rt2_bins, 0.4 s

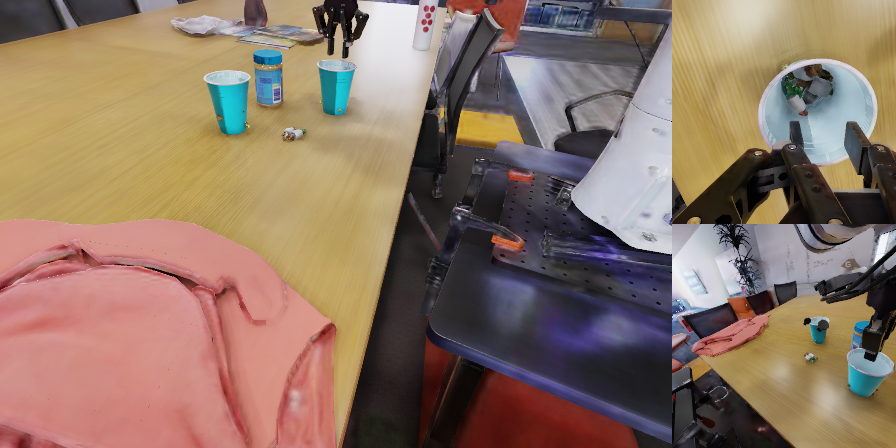R 600 -328 148, 0 0 -100, 100 -7 0, 37. Camera 189 584 378, 31 -74 -60, -90 -43 5

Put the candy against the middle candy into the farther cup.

0 133 168 134 128 128 128 150
